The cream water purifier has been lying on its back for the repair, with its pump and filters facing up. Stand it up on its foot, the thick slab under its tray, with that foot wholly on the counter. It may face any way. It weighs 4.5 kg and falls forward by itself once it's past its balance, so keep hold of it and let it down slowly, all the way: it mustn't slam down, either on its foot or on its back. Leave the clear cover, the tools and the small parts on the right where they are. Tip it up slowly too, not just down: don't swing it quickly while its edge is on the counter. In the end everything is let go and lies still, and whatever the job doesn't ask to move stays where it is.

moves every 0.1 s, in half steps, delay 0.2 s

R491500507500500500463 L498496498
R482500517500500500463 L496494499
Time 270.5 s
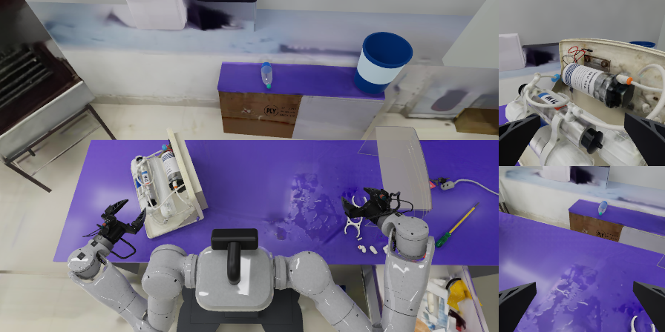C562 R594740347469557576592499539089e595733229 L393770347539526588591501460090e422786243

R475500520500498500477e507472505 L496492499e483476472
R475500520498498500495e504460501 L495492497e480470465
R482504515 L497502494
R478502516 L495498497
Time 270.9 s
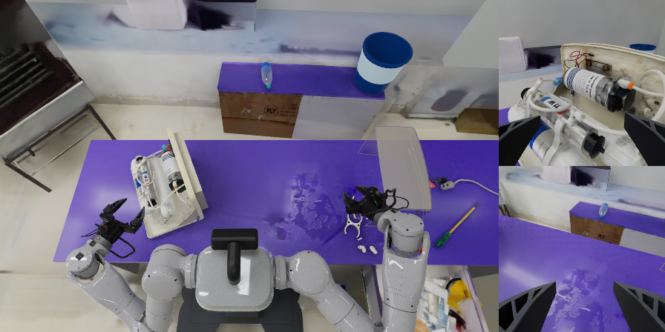C562 R591740350468557576592500539053e596731230 L392768347539525589592501460090e420784241

R474500516e503470504 L493492497e481472473
R472498517e500460502 L493490497e479464467
R478504514497500496500 L493498493
R476502516 L493494495
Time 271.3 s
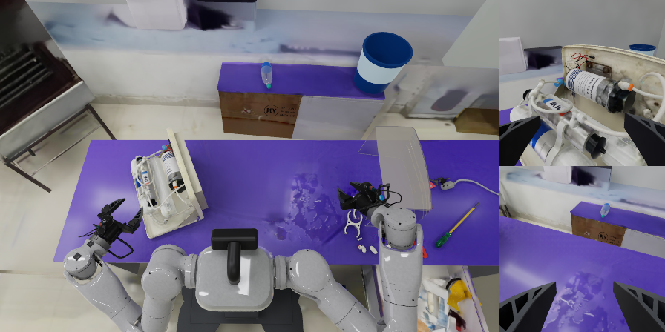C562 R586740354468557576592500539053e597726231 L391766347539525589592501460090e417780237

R472500517e506468511 L493492497
R472500517e504460510 L493490497e484472478
R478504514496500499500 L493490497e484468474
R476502516 L493498493
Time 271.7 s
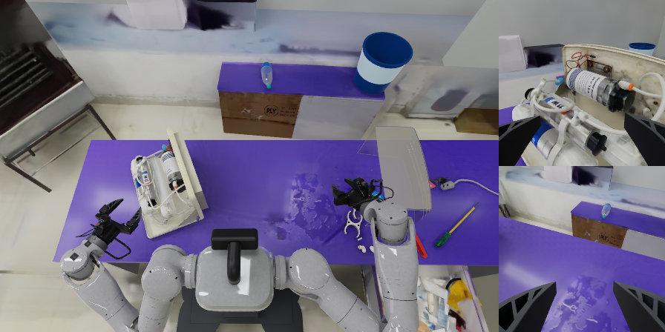C562 R582740357469558575592499539053e599721233 L390764346539525589592501460090e415777235

R472500517e506470513 L493492495
R470500515e502464510 L493490497
R476504512 L491490497e488478488
R474502514 L491488495e485474484
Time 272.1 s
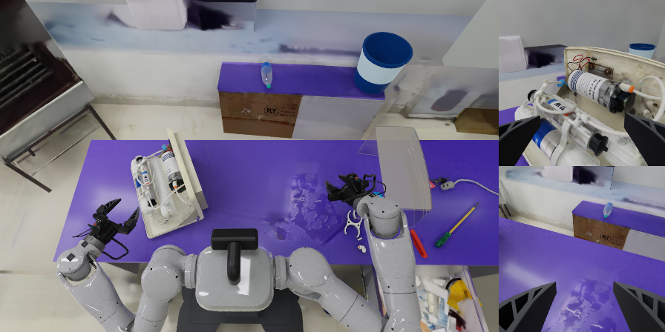C562 R577740360469559575592500538053e600717236 L388763345539526588592501460090e413773232

R472502515498498498500 L491492495
R470502513e505468517 L491490497
R472500513e500462514 L493490497
R478504512 L495492495
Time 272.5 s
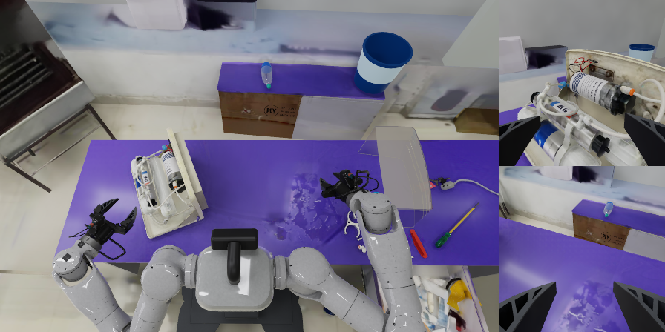C562 R572740363469559574592499538053e602714239 L387760345539526588592501460090e410770231

R474502512 L495492497e492480489
R470502513 L493492497e490476487
R470502513498498498500e506476523 L493496497
R469502511e504470524 L493494497
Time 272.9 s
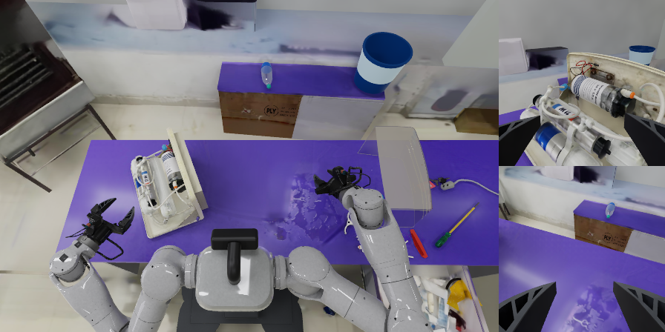C562 R567740366470560574592499538053e603710242 L386758344539526589591501460090e409768230

R471502511 L493492497
R472502513 L493492497
R472502513498498500500 L495492497
R471502511e506482525 L496494499e493482491
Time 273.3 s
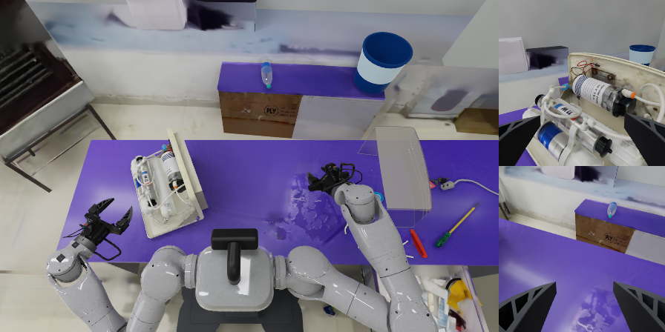C562 R562740369470561574592499538053e604706247 L384757344539526588592501460090e408766229

R469500511e504478526 L498496498e494480489
R473502510 L498498498
R469502511498500498500 L498496498
R469502511 L496496499
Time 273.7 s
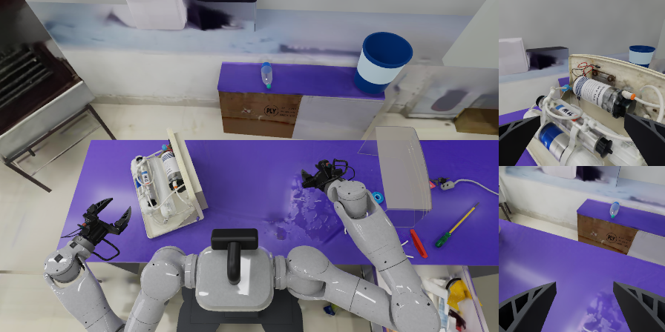C562 R556740371470561573592499538053e606704252 L384756343539526588591501460090e407764228

R467500509 L496496499
R469502509e504488528 L498496498
R471502509e502484528 L498496498
R473502508
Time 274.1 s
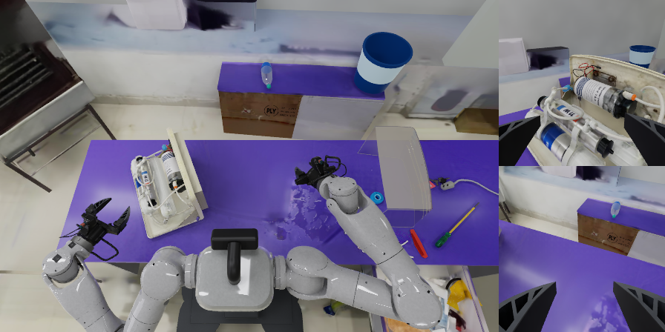C562 R551740374471562573593499538053e608704259 L383755343539526588592501460090e406763228

R469502509 Le497486492
R469502509498498500500 Le498484490
R469502509
R471500511e497480531
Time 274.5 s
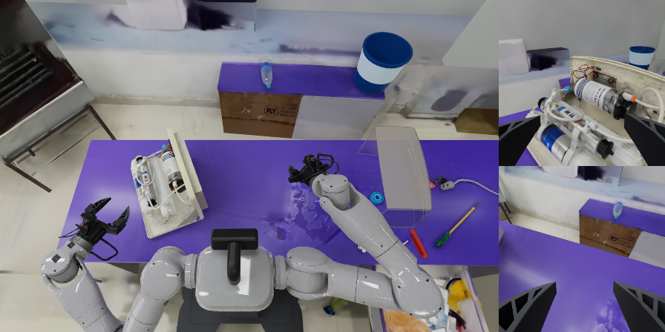C562 R545740376471562572593499538053e609702265 L383754343539526588591501460090e406762227

R471500511e492474528
R475500510
R475500510498500498500
R475500510
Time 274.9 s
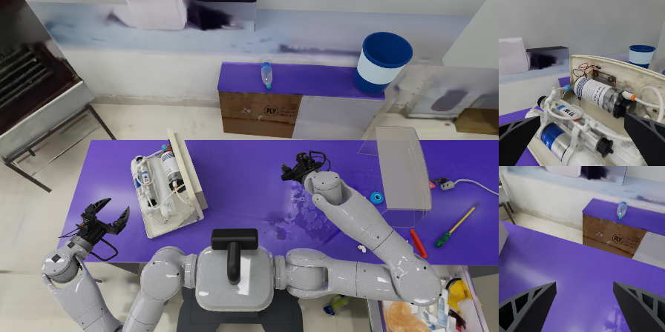C562 R539741378470563572592500539053e609698271 L383755343539526588591501460090e406762227

R473500510
R473502510
R475502510
R475502508
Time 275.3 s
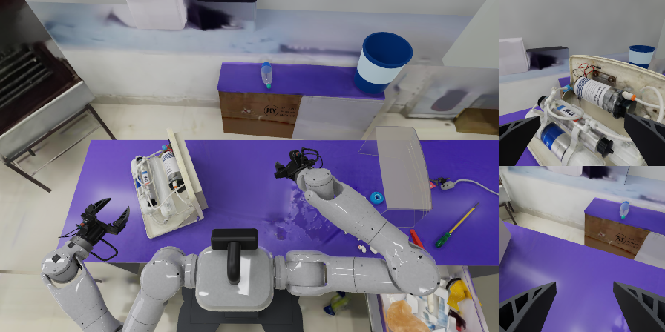C562 R533741380470564571592500539053e606692276 L383755343539526588591501460090e406761227

R473502508498500498500
R473502510 Le499490494
R475500510 Le499488494
R475502508
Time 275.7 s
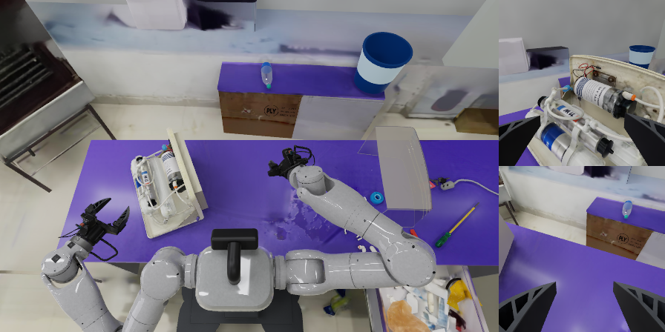C562 R528741382470564571592500539053e601685281 L383754343539526588591501460090e406761227

R475502508
R473502508
R473500508498500498500e466468517
R473502508e466468517
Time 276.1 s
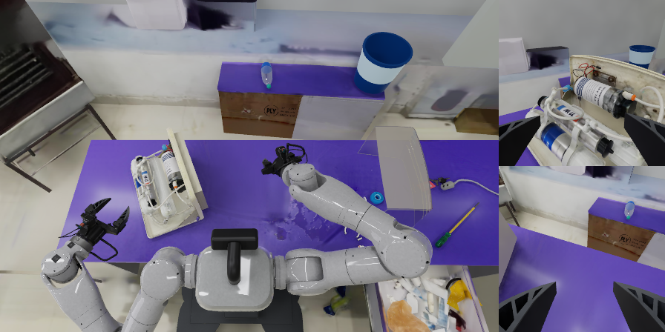C562 R522741383470564571592500539053e597680285 L383755343539526588591501460090e406760226

R473500510
R473502508
R473502508
R473502508
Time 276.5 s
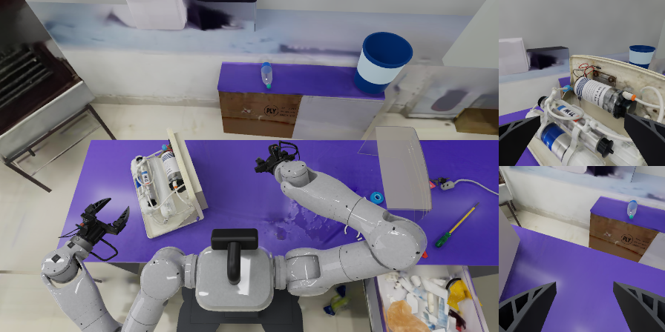C562 R517742385471565570592500539053e591675289 L383755343539526588591501460090e406760226

R473502508498500498500
R473502508
R473502508
R473502506
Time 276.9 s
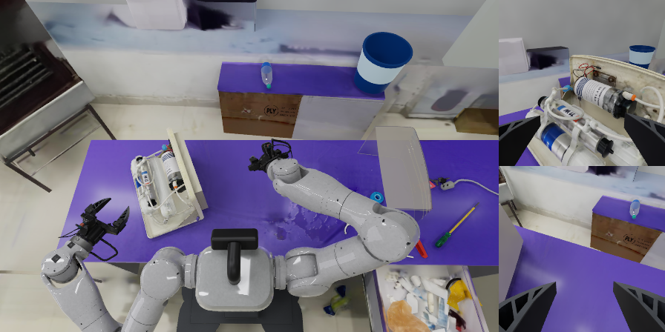C562 R511742386471566569592500539053e585671293 L383755343539526588592501460090e406760226

R471502507
R471502507
R473502506
R473502506498500498500
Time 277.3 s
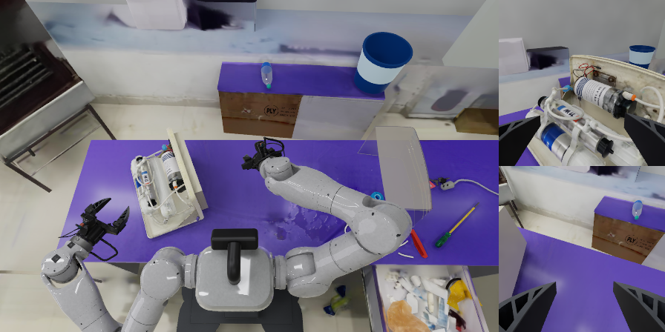C562 R505742388471566569592500538053e580669297 L383755343539526588592501460090e406760226

R473502506
R473502506e486502527 Le499490494
R471502507e491506530 Le499490494
R469502507
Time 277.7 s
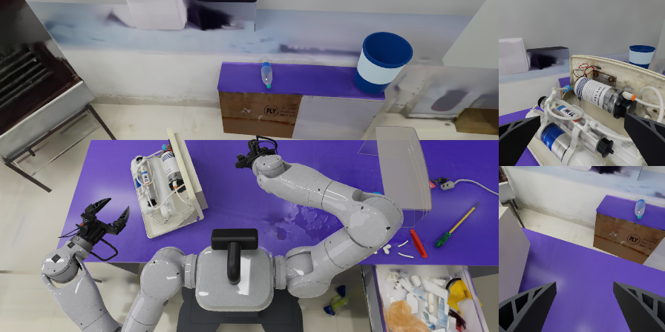C562 R500743389472567569592500538053e575667301 L383754343539526588592501460090e406760226

R471502507
R471504507498500498500
R473502506
R472502504e493510530
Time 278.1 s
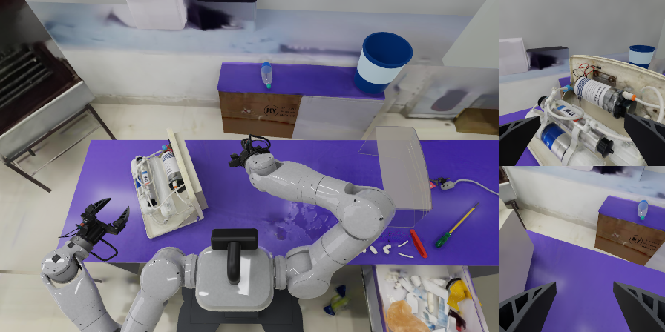C562 R494743390472567568592500538053e572668306 L383755343539526588592501460090e406759226

R472504504e495514533
R468504503
R470502505
R470502505
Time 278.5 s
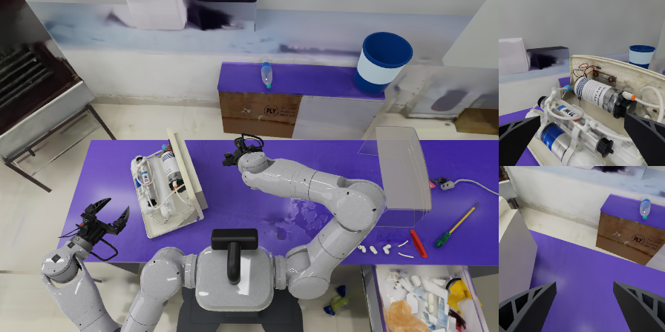C562 R488744391472568568592500538053e569669311 L383755343539526588591501460090e405758225

R470504505498500500500e489514532
R470504505e493520535
R470502505
R470502505
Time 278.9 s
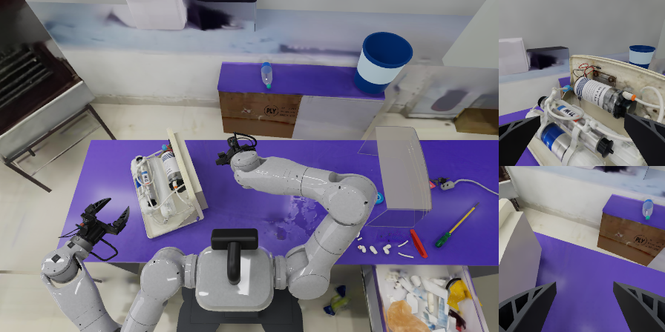C562 R482745392472568568592500538053e565670315 L383755343539526588591501460090e405758225

R470504503498500498500
R470504503e489520532
R470504503e494526537
R468506501
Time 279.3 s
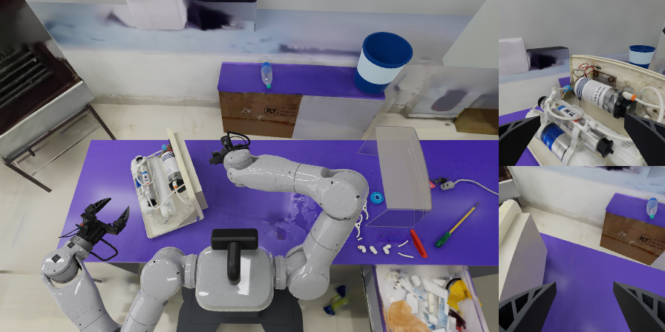C562 R477745393473569567592500538053e561671319 L383755343539526588592501460090e405758225

R470502503
R470504503
R472504504e487522530
R472506502498500498500e489528534 Le499490494
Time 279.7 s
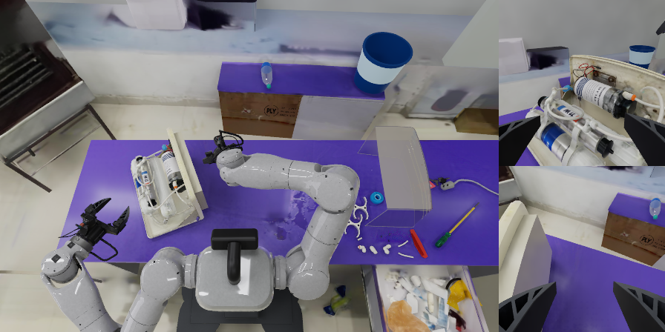C562 R471746394472569567592500538053e558674325 L383755343539526588591501460090e405758225

R470506501 Le499490494
R468504501
R470506501
R470506501e484522525
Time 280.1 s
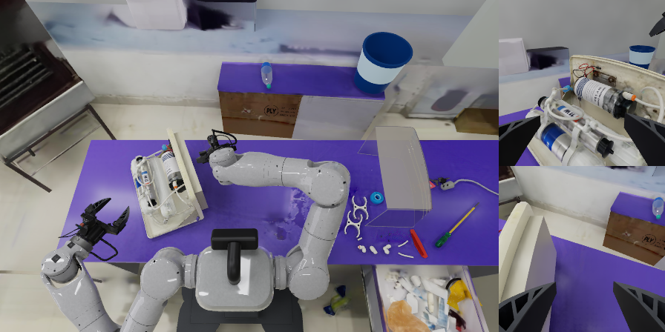C562 R465747394473570566592500538053e554678329 L383755343539526588592501460090e405757225

R470506501e484526527
R467506499496498501500
R470504501
R472504502
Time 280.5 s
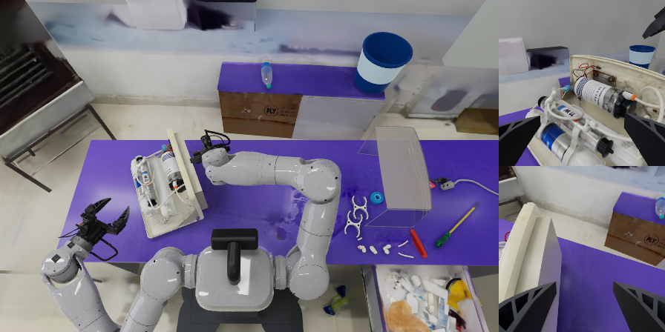C562 R459748395473570566592500538053e550681333 L383755343539526588591501460090e405757225

R471508498
R471508498e476518514
R469508499e476520516
R469508499
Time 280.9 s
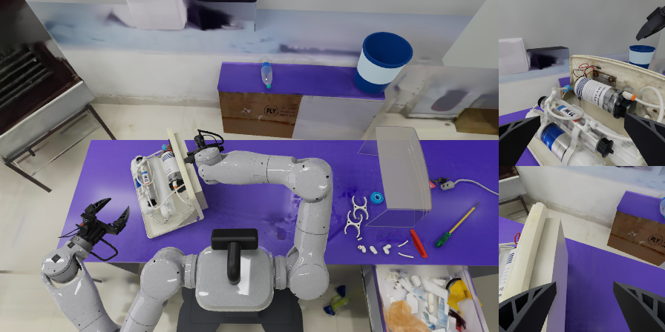C562 R453749395473571565592500539053e545682334 L383755343539526588591501460090e405757225

R469506499498500500500
R472506500
R472506500
R471508498
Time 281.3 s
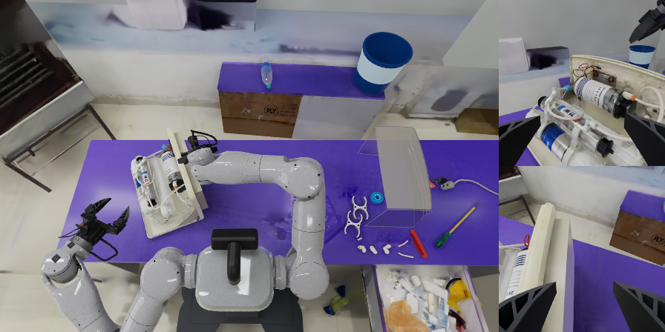C562 R447750395473571565592500538053e540685337 L383755343539526588592501460090e405757225

R471510496498500498500
R473510496
R473508498e477520510
R475508498e481520509
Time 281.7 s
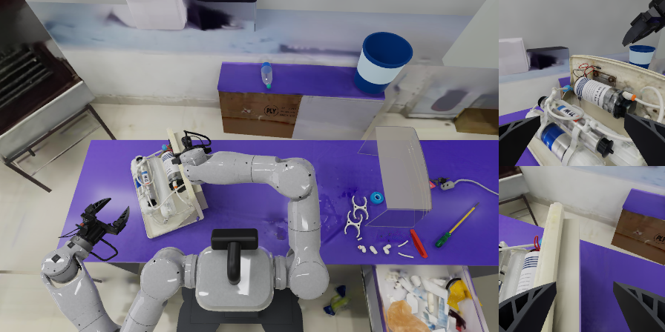C562 R442752395473572564592500538053e534687337 L383755343539526588592501460090e405757225

R477508496
R481506497
R488504498
R488504500
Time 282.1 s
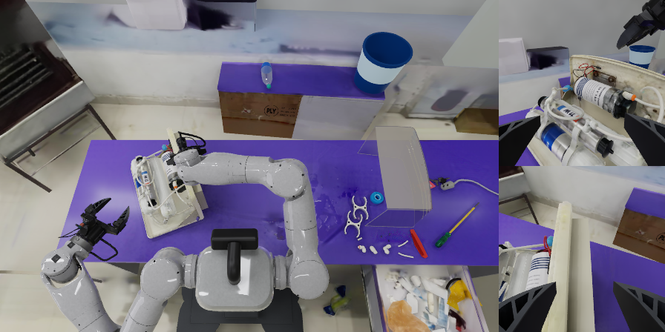C562 R437753394473572564592500538053e530689338 L383755343539526588592501460090e405757225

R488504498 Le499490496
R488506498498500498500 Le499490494
R488506498
R488504498e493516507
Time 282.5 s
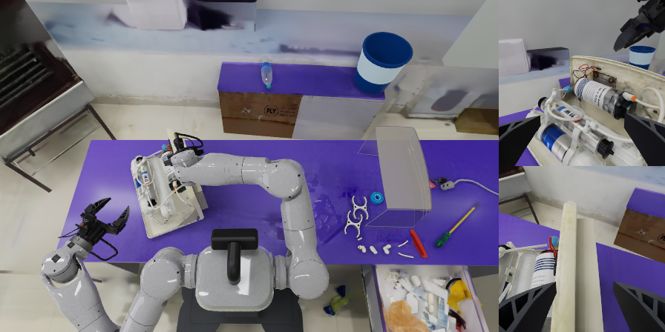C562 R435754394473572564592500538053e528691338 L383754343539526588592501460090e405756224

R489504498e495516507
R489504498
R491504497
R491504497
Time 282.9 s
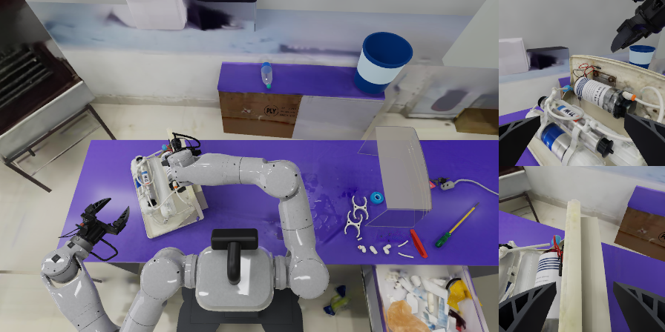C562 R433755394474573563592500538053e526693339 L383755343539526588591501460090e405756224

R494502499
R494502499
R494502499
R494504499
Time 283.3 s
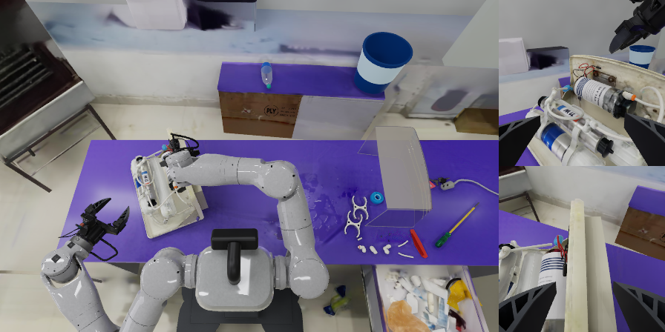C562 R431755394474573563592500538053e524693339 L383755343539526588592501460090e405756224

R494504499
R493504497
R494504499
R494504499
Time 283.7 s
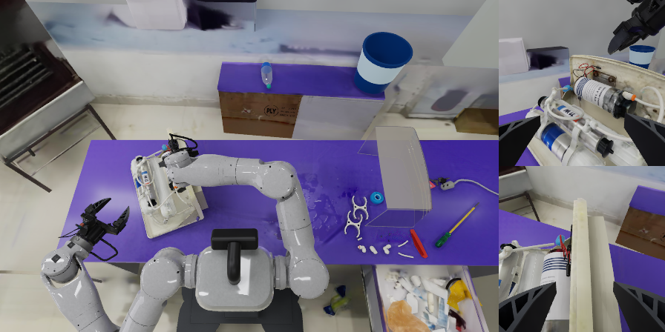C562 R430756393474573563592500538053e523694339 L383755343539526588592501460090e405756224

R494502499
R496502499
hold
hold
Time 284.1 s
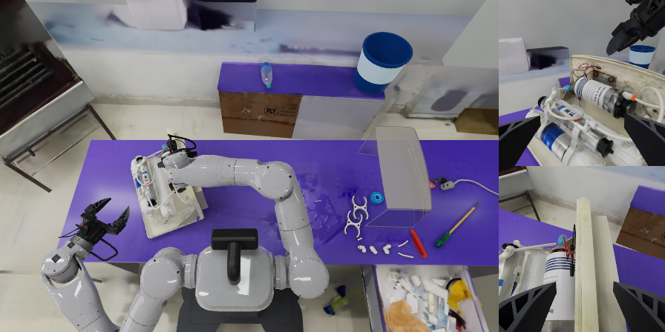C562 R429756393474573563592500539053e522694339 L383755343539526588592501460090e405756224

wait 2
R500510502
R501518504502500502500
R501522504
R502520502502498502500
R503516504
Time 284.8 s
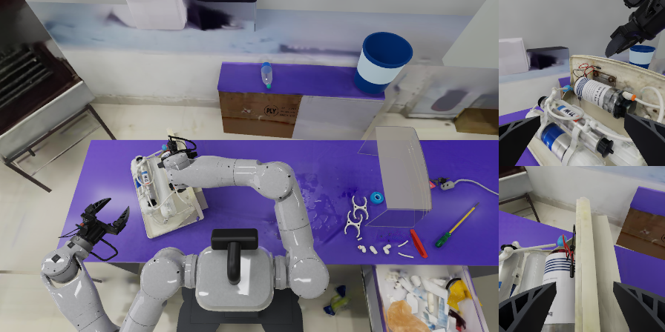C562 R429758394473572564592500538053e522695339 L383755343539526588592501460090e405756224

R502516502502500500500
R502512502
R500514500502500500500
R500512500
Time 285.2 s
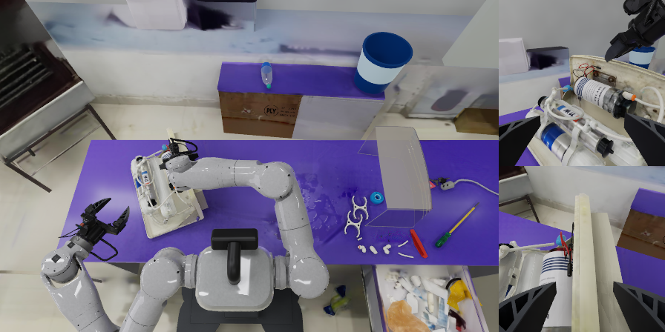C562 R429761395472571565592501538053e522696340 L383755343539526588592501460090e405756224

R500512500502498500500
R500510500
R502512500502500500500
R500510500
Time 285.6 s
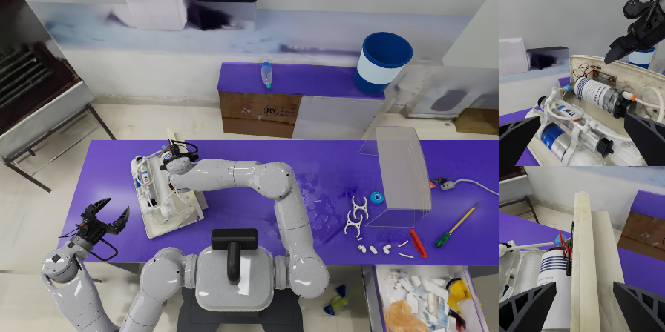C562 R429763395472569566592500539053e522697340 L383755343539526588592501460090e405756224

R500510500
R500508500502498502500e505510507
R500508500
R502510500
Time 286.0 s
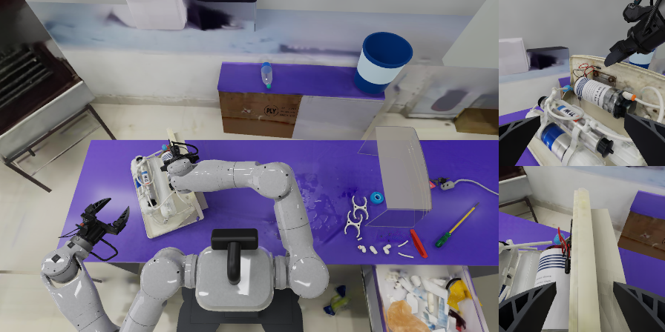C562 R429765395472568567592500539053e522698340 L383755343539526588592501460090e405756224

R502506502
R502506502
R502508502
R502508502502500502500
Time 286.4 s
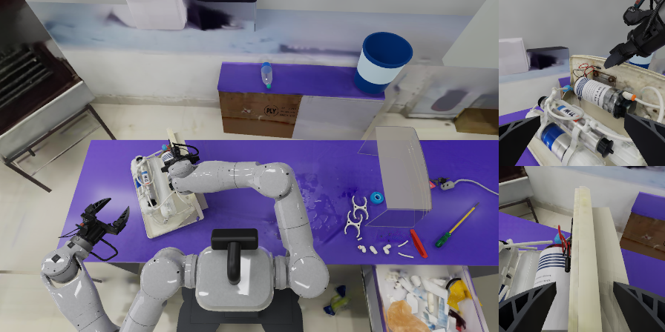C562 R429766395471568568592500539053e522699341 L383755343539526588592501460090e405756224

R502508502
R502506500
R502502502500500500460
R502502500500500500460
